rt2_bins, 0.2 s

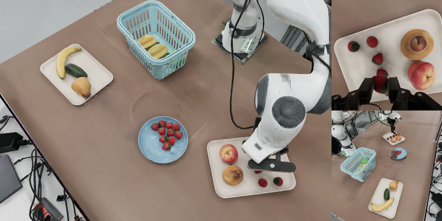R 423 437 122, -13 8 -99, 65 -75 -15, 24. Camera 839 410 966, -31 -34 -89, -74 67 0

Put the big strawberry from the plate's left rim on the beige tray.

0 117 145 118 129 125 104 255
